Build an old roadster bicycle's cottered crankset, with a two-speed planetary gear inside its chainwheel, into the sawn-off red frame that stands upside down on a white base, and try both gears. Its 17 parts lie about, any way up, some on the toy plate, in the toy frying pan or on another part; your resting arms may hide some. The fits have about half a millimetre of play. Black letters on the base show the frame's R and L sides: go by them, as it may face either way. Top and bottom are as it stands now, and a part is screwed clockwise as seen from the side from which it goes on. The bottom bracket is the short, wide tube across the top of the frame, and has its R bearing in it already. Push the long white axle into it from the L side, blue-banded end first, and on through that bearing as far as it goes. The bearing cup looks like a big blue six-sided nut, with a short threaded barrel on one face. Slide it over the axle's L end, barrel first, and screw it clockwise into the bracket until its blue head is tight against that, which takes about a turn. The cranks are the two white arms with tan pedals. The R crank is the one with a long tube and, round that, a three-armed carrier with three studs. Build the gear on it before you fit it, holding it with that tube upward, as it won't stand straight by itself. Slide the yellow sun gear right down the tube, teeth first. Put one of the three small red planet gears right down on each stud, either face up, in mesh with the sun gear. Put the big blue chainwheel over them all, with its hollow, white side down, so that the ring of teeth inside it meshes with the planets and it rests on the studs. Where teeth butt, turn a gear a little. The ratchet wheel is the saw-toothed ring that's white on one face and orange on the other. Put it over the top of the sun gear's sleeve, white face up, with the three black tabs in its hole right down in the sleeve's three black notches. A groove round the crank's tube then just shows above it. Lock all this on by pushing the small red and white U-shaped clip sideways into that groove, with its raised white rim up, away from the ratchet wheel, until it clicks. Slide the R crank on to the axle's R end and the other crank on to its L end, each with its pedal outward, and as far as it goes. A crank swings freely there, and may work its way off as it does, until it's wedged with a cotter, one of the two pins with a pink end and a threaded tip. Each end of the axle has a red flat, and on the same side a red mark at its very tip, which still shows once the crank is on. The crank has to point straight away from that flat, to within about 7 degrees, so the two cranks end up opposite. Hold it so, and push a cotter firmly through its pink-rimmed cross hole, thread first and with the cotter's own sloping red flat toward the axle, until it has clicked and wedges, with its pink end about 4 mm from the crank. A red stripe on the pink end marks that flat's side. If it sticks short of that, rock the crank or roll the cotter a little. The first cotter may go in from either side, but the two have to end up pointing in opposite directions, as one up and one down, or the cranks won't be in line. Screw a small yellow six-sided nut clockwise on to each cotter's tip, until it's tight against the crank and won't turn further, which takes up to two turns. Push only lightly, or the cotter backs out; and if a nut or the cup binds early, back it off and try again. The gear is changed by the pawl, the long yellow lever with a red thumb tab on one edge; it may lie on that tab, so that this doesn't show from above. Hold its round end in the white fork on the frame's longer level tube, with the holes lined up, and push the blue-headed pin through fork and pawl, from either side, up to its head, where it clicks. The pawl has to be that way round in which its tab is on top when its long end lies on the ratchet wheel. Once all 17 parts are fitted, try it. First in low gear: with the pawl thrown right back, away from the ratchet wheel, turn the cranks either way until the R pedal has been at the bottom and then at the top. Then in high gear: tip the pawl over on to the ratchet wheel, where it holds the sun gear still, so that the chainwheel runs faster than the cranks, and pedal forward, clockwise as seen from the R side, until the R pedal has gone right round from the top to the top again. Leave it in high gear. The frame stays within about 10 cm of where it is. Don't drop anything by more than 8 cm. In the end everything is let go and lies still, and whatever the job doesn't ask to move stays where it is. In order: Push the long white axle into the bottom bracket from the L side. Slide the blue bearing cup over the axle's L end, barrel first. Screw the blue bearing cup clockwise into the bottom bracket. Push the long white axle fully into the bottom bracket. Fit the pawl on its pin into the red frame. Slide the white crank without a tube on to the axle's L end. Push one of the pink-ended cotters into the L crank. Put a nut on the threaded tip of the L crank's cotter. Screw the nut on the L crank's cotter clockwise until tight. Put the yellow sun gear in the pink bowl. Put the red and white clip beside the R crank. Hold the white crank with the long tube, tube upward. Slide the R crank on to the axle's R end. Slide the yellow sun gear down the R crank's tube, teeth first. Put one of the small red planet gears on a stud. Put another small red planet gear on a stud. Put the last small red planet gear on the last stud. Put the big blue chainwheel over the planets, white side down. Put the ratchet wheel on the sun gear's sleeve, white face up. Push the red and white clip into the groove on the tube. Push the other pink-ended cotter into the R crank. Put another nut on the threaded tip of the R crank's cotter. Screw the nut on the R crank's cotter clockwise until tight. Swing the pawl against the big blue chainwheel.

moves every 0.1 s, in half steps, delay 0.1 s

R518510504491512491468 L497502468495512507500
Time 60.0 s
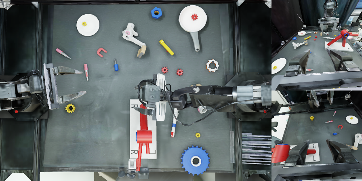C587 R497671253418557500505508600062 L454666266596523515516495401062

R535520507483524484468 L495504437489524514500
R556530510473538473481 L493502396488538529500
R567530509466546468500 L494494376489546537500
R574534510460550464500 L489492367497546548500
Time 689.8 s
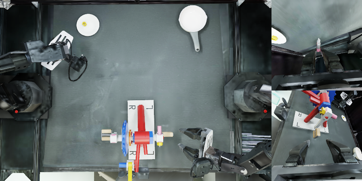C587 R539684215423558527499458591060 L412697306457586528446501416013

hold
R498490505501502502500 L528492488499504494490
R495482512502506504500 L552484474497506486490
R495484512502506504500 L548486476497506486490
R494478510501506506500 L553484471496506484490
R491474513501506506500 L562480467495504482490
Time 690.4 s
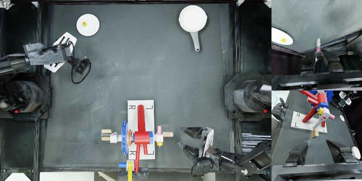C587 R539683217423557529501456590060 L418694304464589528445504417013

R490470516502508508500 L575476462494506479490
R490476512501506506500 L558484469495506485490
R489472514499508507500 L557482471496506484490
R488466515500508509500 L564480468495506482490
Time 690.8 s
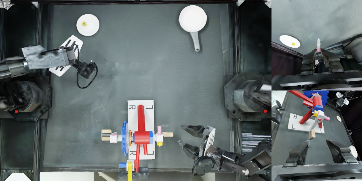C587 R539680219423554532505455589060 L429691299474593527443507418013

R486460521503510510500 L577476461495508478490
R488470515502508508500 L558482469495506482490
R486470516502508508500 L558482469495504482490
R487466518503510510500 L565478469495504480490
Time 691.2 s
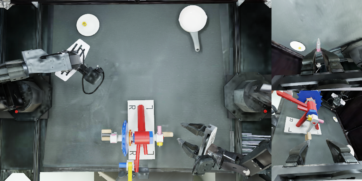C587 R538676222422551537511454588060 L439687294484595525441511420013

R485460523503512510500 L579476460493506477490
R488468515502508508500 L560482468495506482490
R488470517502508508495 L560482468495504482490
R487466518501510511495 L568480466495504480490
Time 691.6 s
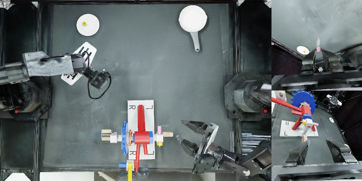C587 R536671225422547542517452586060 L449683289495597523440515422013

R485460523501512511492 L579478460495506478490
R488468515502508508492 L560484468495504482490
R488468515502508508492 L560484468494504483490
R488466520503508510492 L570482465495504480490
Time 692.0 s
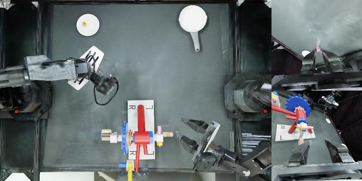C587 R535667228422543546524452584050 L459680284507598521439520423013

R487462522503510510492 L579478460494506479490
R488470517502508508492 L562484467495506482490
R488468517502508508492 L561482465494506483490
R488464520503510510492 L570480465495504480490
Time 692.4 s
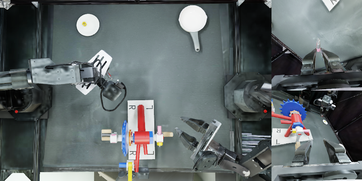C587 R534663231423539551529451582038 L470676279517597518439525425013

R487460522504512512492 L580476460493504477490
R488468517502508508492 L561482465494504483490
R488468517502508508494 L561480465495504480490
R488466520503508510500 L569478463494504479490
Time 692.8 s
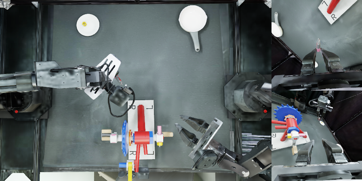C587 R533658234424535555536451580027 L480673274528595515440529426013

R486460525504512512500 L580474455493506477490
R489468519502510508500 L563480464494506483490
R487472518502508508500 L561480465495506482490
R486470521502508508500 L569476463494504479490
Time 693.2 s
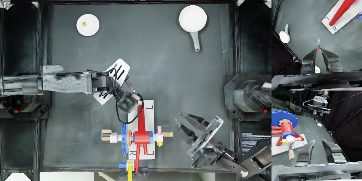C587 R532654238426530560541451577026 L491669269538592511441533427013

R483468524503508510500 L579470456492506475490
R485474519502506508500 L560478463493504481490
R484480517501504506500 L561478465493504481490
R483486515 L563478466493504481490
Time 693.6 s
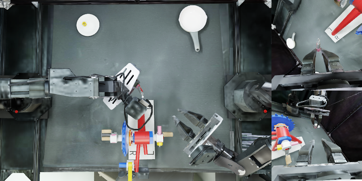C587 R530651241427527563546451574026 L501666264548588507442538428013

R483488515 L563474461495506480490
R484488513498502505500 L554476466495504482490
R487488509 L542482472496502487490
R488490508 L536484478495502489490
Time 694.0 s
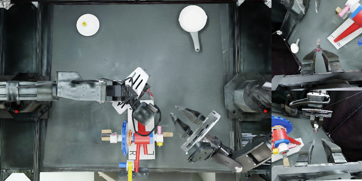C587 R528651243427526563547451574026 L510663260555583505444541428013

R487492506 L532482479495502489490
R488492508 L528484479495502489490
R489494505 L526484480497502490490
R492494506 L522486482497502490490
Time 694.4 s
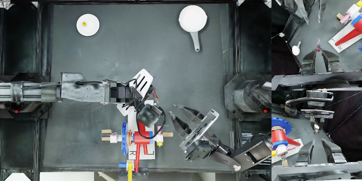C587 R527650244427526563547452574026 L514662258559581503445542428013

R491494504 L524486481497502490490
R491494504 L522486482496502491490
R491494504 L519488484496502493490
R493494504 L515488486497502495490
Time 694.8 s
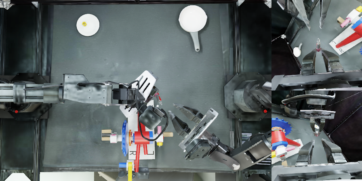C587 R526650245427526563547452574026 L516661257561579502446544428013

R493494504 L510490488
R494494501 L508490489
R494494501 L506492490
R496496500 L506492490
